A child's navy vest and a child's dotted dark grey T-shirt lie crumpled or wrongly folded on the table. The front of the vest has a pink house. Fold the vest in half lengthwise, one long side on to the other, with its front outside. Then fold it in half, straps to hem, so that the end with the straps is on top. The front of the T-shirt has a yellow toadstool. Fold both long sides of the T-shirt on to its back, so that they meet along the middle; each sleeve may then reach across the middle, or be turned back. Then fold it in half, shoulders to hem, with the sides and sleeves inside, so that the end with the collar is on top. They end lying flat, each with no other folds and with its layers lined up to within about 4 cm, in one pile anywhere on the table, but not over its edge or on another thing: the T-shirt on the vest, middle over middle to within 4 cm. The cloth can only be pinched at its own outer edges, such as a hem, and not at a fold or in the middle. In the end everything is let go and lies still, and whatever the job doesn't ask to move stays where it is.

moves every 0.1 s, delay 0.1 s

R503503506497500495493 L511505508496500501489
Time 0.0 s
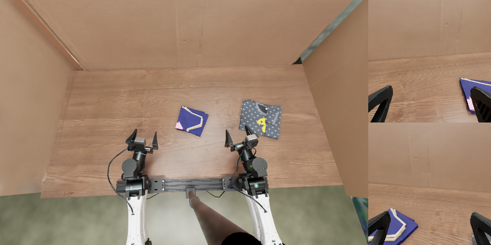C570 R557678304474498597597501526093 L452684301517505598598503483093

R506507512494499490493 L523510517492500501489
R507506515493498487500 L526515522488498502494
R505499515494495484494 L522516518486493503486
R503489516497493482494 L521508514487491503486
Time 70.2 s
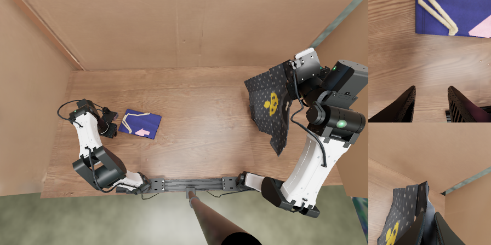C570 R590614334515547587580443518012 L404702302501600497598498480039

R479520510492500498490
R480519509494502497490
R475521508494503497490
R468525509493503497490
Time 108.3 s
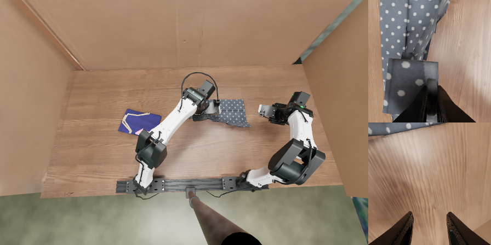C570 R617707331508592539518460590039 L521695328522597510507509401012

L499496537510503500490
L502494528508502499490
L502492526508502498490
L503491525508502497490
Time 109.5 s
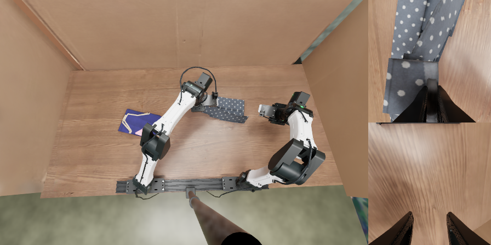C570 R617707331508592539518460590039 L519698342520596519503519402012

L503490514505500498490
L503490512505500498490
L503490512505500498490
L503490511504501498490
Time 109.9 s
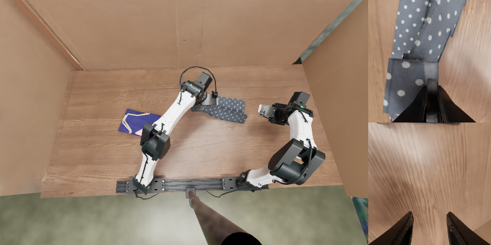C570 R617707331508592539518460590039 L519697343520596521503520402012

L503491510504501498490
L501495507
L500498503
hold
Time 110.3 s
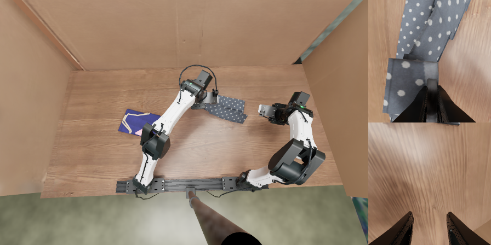C570 R617707331508592539518461590039 L520695345522595524503523403012

hold
hold
hold
hold
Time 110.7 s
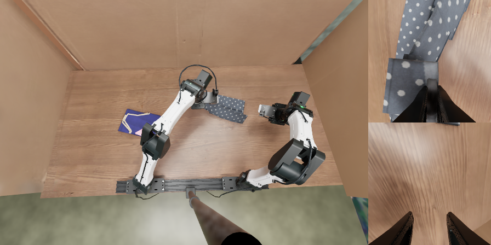C570 R617707331508592539518460590039 L520695346522595524503524403012

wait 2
L496513501496501500490
L492526501492503499490
L490537501492505499490
L491542499494507499490
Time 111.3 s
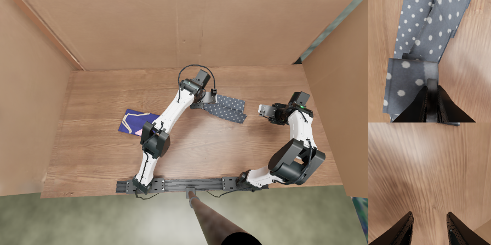C570 R617707331508592539518460590039 L518698348522595522503522403012

L495546495495508500490
L497549494495508501490
L499547496494506502490
L499544496492505502490
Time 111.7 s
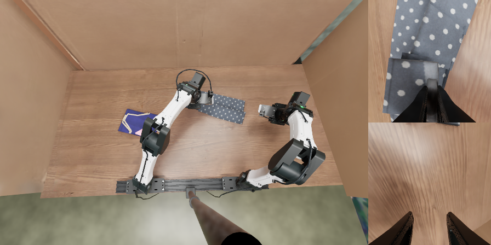C570 R617707331508592539518460590039 L517709352525594522498523403012

L500538496492504501490
L501524496495503500490
L503514499497502499490
L504509501497502498490
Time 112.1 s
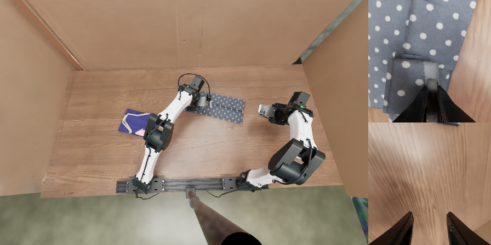C570 R617707331508592539518460590039 L517720352523596516494518402012

L504511502496501499490
L503512500496501499490
L502511498495501499490
L503510498496501499490
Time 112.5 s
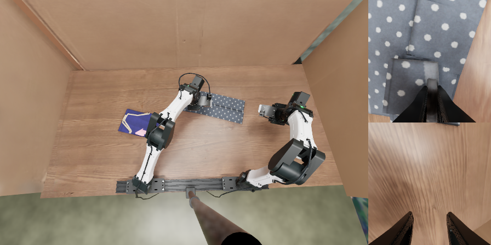C570 R617707331508592539518460590039 L518723354523596515494517402012

L503510498496501499490
L502510497495501499490
L501507495496501499490
L501505494496501499490
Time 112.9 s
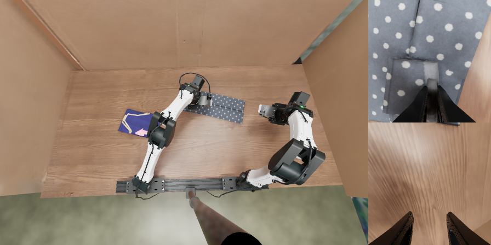C570 R617707331508592539518460590039 L518725356524596514494516402012

L501503494497501499490
L501503494497501499490
L501503493497501499490
L501503493497501499490
L500503494497501500490
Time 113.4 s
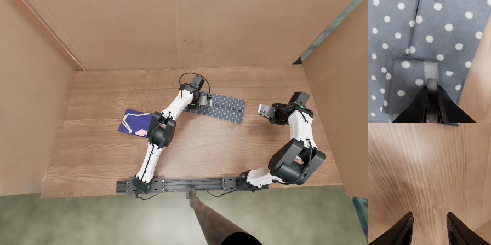C570 R617707331508592539518460590039 L518725356524596514494516401012

L500503494
L500503496
L500502498
L500502498
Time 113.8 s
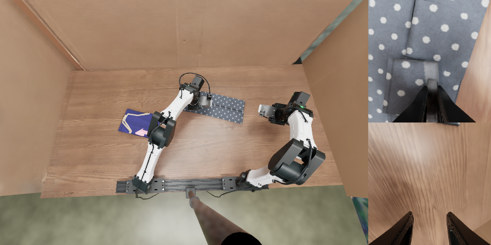C570 R617707331508592539518460590039 L518725355525596512493514401012

L500502499
hold
hold
hold
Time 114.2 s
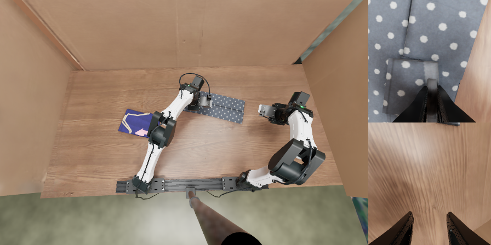C570 R617707331508592539518460590039 L518726354524596511493513401012

L501498501
hold
L501498501
L501498501
hold
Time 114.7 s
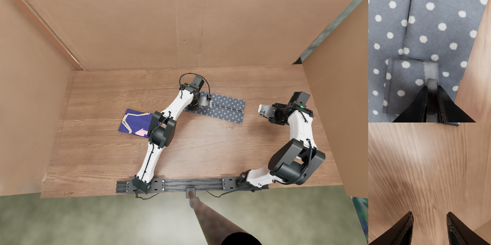C570 R617707331508592539518460590039 L518726354524596511493513401012

hold
hold
hold
hold
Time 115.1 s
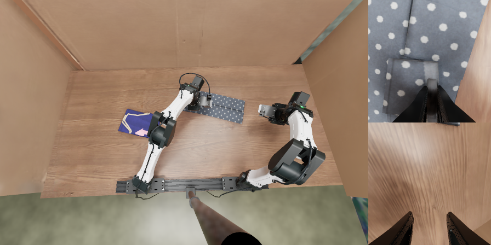C570 R617707331508592539518460590039 L518726354524596511493513401012

hold
R496502501500507503500 L500500500500500500529
R491505502500514506500 L500500500500500500529
R488508502499521508500 L497485499500500500520
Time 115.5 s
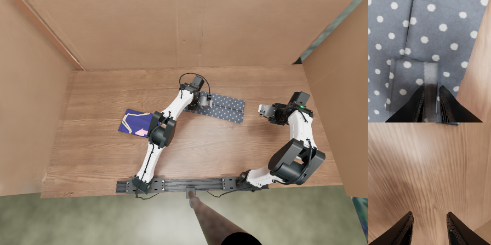C570 R617707330508592538522461589039 L518726354524596511493513401029

R484509503499523509500 L495471497
R483509504500525509500 L494470504502492498500
R484510503500526509500 L493473513504484495500
R484510503499527509500 L490474517504477494500
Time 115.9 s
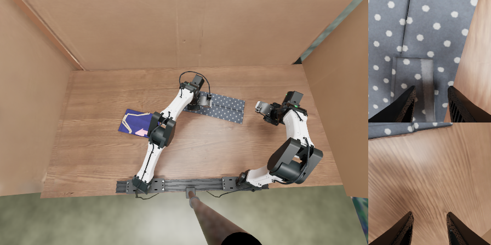C570 R612710331509593536543464583039 L517724353523597509494510401039

R485509503499527509500 L487472518505473493500
R485510503500527509500 L485474517504471494500
R485512502499527510500 L484477514502470494500
R485513502499527510500 L483482513502470494500
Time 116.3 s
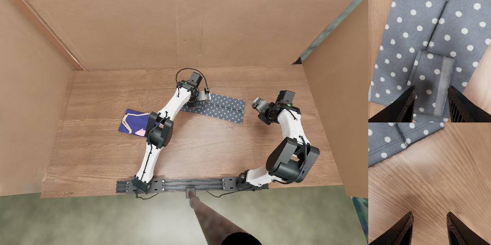C570 R607711333510594534565468569039 L516720358526595518517514402039

R485513503499527510500 L482485513502470495500
R484515502498527510500 L481486512501470495500
R484515502497527510500 L481486513502469495500
R484515502497527510500 L481486514502469494500
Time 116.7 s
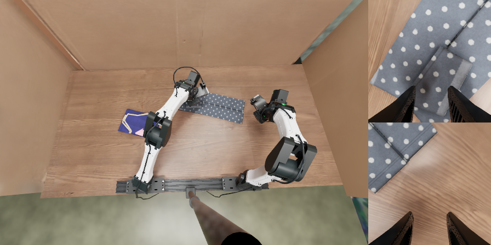C570 R602712334509594533583474550039 L513719362524594525542513410039

R484515502497527510500 L481485513502469494500
R484514501497527510500 L481485514503469494500
R484513501496527510500 L481485514503469495500
R484515501496527511500 L480485513503469495500
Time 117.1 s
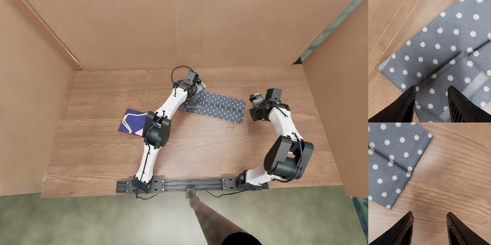C570 R597714336509595531595483527039 L510719366522592531564511424039

R485515504497527510500 L480485514503469494500
R485516506498527510500 L480486516504469494500
R484518506498526509500 L480488516504468494500
R484521506498526509500 L480492517504468495500
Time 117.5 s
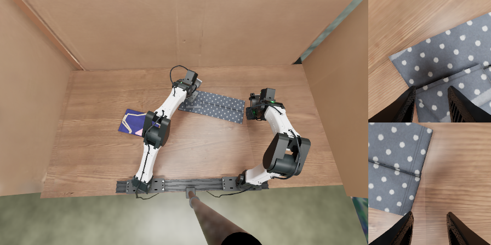C570 R592717336506596527600493503039 L506719369517591537582508444039

R485523506498526509500 L481496518504469495500
R489520503498519507500 L484497516504476496500
R494516501497512504500 L484502516504477496500
R496512499497506502500 L484508515502478497500
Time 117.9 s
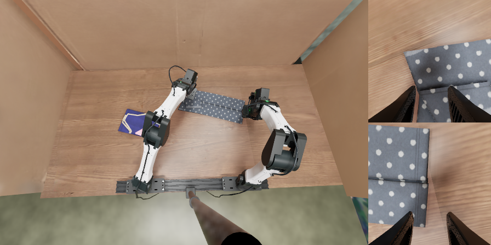C570 R589720338504596526598501481039 L503717372512590542593505465039

R496511499497503501500 L485510514502479497500
R496511499497501500500 L487507511502484498500
R496511499497500500500 L487504510502485499500
R497509499 L488503511503486499500
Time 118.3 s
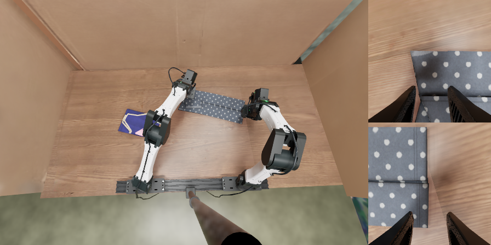C570 R588721338504597525597502477039 L502720374508590544598502479039

R500505500 L487505512503485499500
R500502500 L486507511502484499500
L486506512503485499500
L488503510503488499500
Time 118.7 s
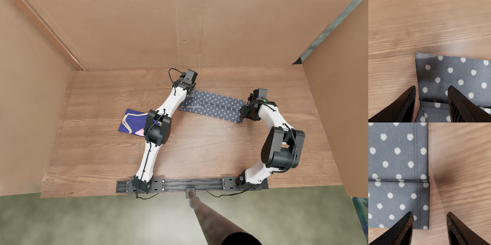C570 R588723338504597524597502477039 L501722376505589545599500489039

L489501508502491500500
L491499507502493500500
L491500506502494501500
L490501505502495501500
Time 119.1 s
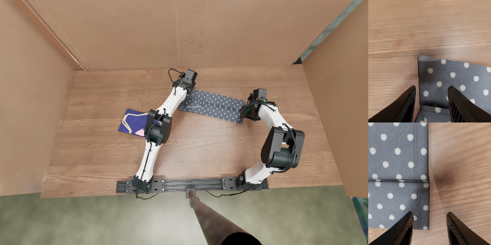C570 R588723338504597524597501477039 L500722377504589546600499494039

L490501505502495501500
L492502504501496501500
L494502502
L498502500
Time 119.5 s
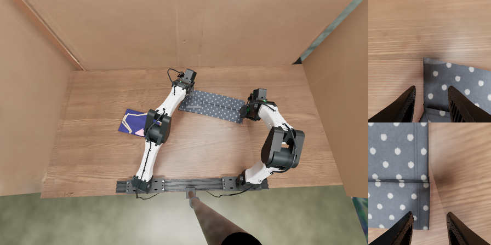C570 R587723338504597524597501477039 L498722378502588547600500497039

hold
hold
hold
R498506499500501500486 L500506501500499500486
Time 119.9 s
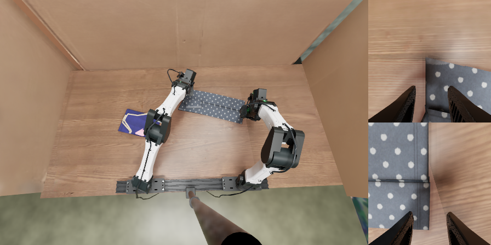C570 R587723338504597524597501477039 L498723378501588547600500498039

R496511498500501500486 L499510502500499500486
R495515495499502500493 L499514502499498500493
R496514494 L498515500
R498511495 L498512501499498501500
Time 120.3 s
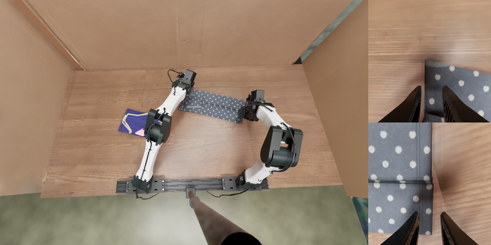C570 R586726338505597525597501477026 L498725378500588547600500500026

R499507496 L498506502
R500507497 L498505501
R500508498 L499506502
R500510498 L499509500
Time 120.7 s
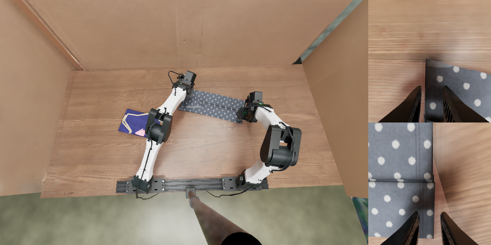C570 R586728337505597524597501476026 L497727379499588547600500501026

R500508497 L498511498
R500505497 L498511496
R500502498 L497511495
R501501498 L497509495
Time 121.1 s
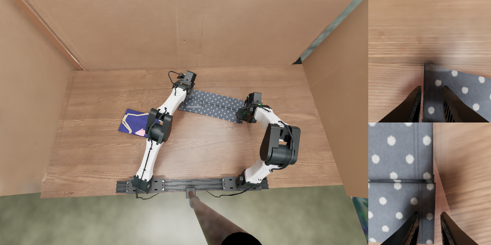C570 R586731337505597524597501476026 L498728380500587549600500501026

R500501498 L497509495
R500501498 L497509495
L498508495
L498505497
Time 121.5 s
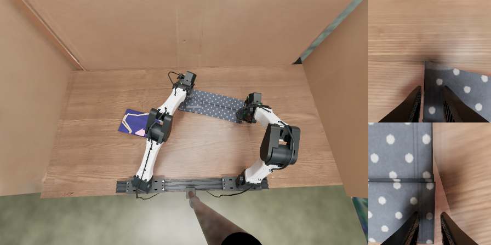C570 R586731337505597524597501476026 L498729379499588548600500501026

L499503498
hold
hold
hold
R500500500500500500474 L500501499500500500474
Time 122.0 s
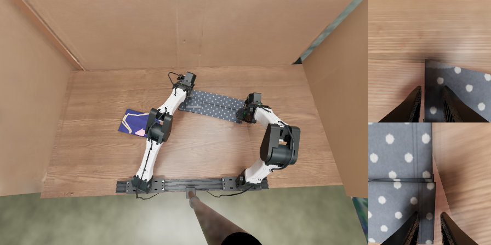C570 R586731337505597524597501475026 L497729379499588547600501501026

R500500500500500500474 L499501499500500500474
R500500499500500501488 L501501498499500499489
R500500499500500501488 L501501498499500499489
R500500500500500501488 L501501498499500499489
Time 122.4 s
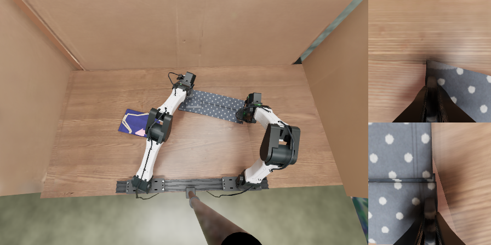C570 R586731337505597524597501475012 L497730379498588548600501502012

L501501498
L501501498
L501501498
L501501498
L501501498
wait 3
R498481499 L499482498500501496490
R496463499 L497465498500501492490
R495444503 L496448500501501488490
R496429515507500499490 L497431505504500485490
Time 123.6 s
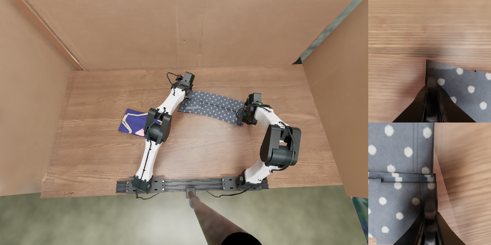C570 R585729332504599515597500475012 L496729376501590543600498502012

R495421522511500498490 L499418510508499481490
R495440521511500498490 L503426514510499484490
R495444517510500499490 L503423514511499483490
R497459511507500499490 L504439513509500487490
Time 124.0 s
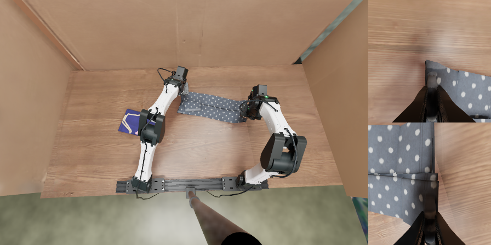C570 R584713334504598517597500475012 L493718375513591540599484503012

R498466512508500499490 L504446514510500491490
R498473512508500499490 L505450516511499494490
R497476510507500499490 L505451515512499495490
R498476511507500499490 L504451516512499496490
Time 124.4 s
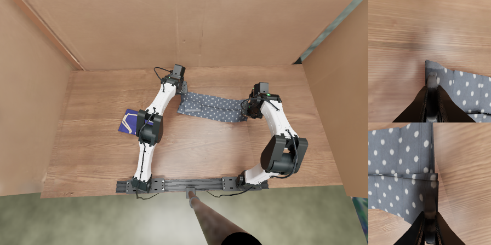C570 R584709334504598517597500474012 L493716374519591538598478504012

R498476511508500499490 L504451516512499497490
R498480509507500499490 L503456516512499497490
R499487505504500499490 L501469510508499498490
R500495503 L500486505504500499490
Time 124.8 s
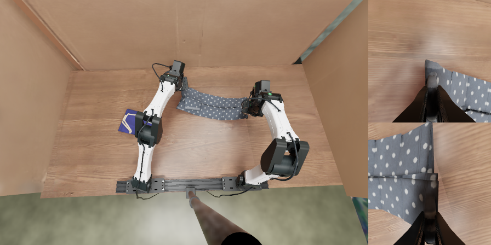C570 R583704336505597523597501475012 L495706377521586546597475502012

L500500503
L500505502
L500505501
L500505501
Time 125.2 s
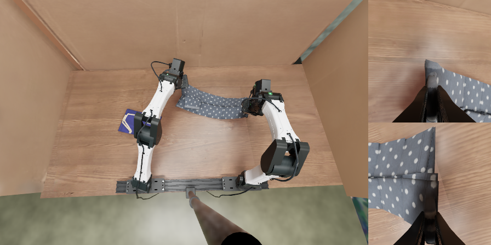C570 R583703337505597524597502475012 L495703378522585548596474502012

L499505501
L499506500
L499505500
L499506500
